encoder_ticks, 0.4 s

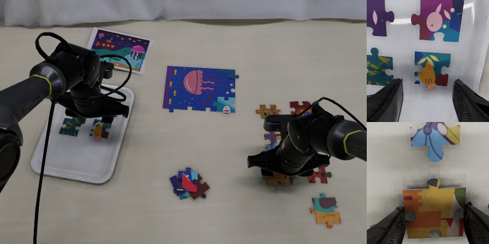R joints -1 104 -47 -1 37 20, 268 -214 22, 2 -1 -100, 1 -100 1, 54. L joints -18 118 -80 3 58 -9, 378 207 57, 3 9 -100, -16 -98 -9, 52. Camera 4 -1 754, 47 0 -88, 1 -100 0
2040,3227,1513,2032,2464,2276,54,1841,3392,1135,2088,2705,1941,52

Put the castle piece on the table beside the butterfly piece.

2038,3239,1522,2031,2455,2278,48,1841,3392,1135,2088,2705,1941,52
